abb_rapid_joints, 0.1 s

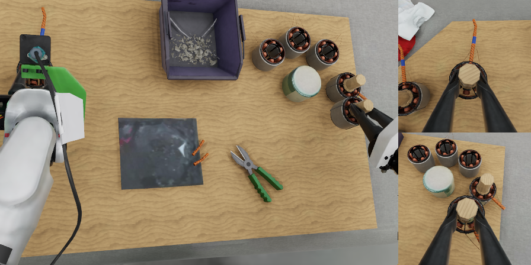R joints -7 -26 -14 -2 28 18 43, 310 -283 105, 78 11 -61, 14 -99 0, 18. L joints -33 31 -36 11 -42 23 31, 372 187 95, 79 -4 -61, -4 -100 0, 18. Camera 161 202 712, 18 -33 -93, -10 -94 32
T_ROB_R: MoveAbsJ [-6.9,-26.0,-14.0,-1.6,28.0,18.3,42.7], vmax, fine, tool0;
T_ROB_R: g_MoveTo 18.4;
T_ROB_L: MoveAbsJ [-33.4,31.3,-35.7,11.2,-42.2,22.8,30.6], vmax, fine, tool0;
T_ROB_L: g_MoveTo 17.9;

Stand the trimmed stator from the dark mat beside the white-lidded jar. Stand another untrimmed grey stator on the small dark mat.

T_ROB_R: MoveAbsJ [-7.3,-25.5,-12.9,2.0,26.4,19.3,39.0], vmax, fine, tool0;
T_ROB_R: g_MoveTo 5.8;
T_ROB_L: MoveAbsJ [-31.5,33.5,-36.6,7.3,-42.7,19.9,31.0], vmax, fine, tool0;
T_ROB_L: g_MoveTo 5.2;
